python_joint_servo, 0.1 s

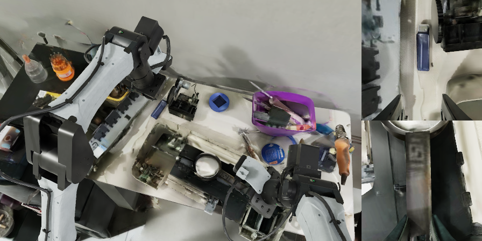R joints 2 84 50 -45 -27 -64, 272 -152 86, 16 46 -87, 94 -35 -1, 20. L joints -9 125 119 -73 2 5, 459 162 134, 17 -6 -98, -25 -97 1, 35. Camera 57 -33 816, 44 12 -89, 25 -97 0
right.servo_j([0.043, 1.466, 0.881, -0.782, -0.476, -1.125])
right.gripper.move(0.020)
left.servo_j([-0.155, 2.186, 2.068, -1.274, 0.031, 0.090])
left.gripper.move(0.035)

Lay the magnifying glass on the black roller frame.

right.servo_j([0.060, 1.478, 0.876, -0.740, -0.493, -1.132])
right.gripper.move(0.000)
left.servo_j([-0.156, 2.189, 2.085, -1.286, 0.027, 0.089])
left.gripper.move(0.036)
